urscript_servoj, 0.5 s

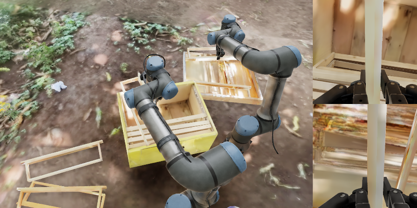R joints -118 -105 -91 -74 92 103, 458 -687 203, 1 3 -100, -75 66 1, 23. L joints -109 -88 -89 -89 91 4, 426 26 343, 7 -1 -100, -41 -91 -2, 23. Camera -124 580 1349, 42 -44 -79, -73 -69 0
servoj([-2.0572, -1.8304, -1.5963, -1.2921, 1.6009, 1.7906]) # right
rq_move(188) # right
servoj([-1.8949, -1.5347, -1.5614, -1.5465, 1.5921, 0.0785]) # left
rq_move(189) # left

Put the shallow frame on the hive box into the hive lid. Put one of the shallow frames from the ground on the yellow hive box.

servoj([-2.1551, -2.0061, -1.5467, -1.1757, 1.6002, 1.8863]) # right
rq_move(255) # right
servoj([-2.0802, -1.5636, -1.6262, -1.4606, 1.6031, 0.0467]) # left
rq_move(255) # left
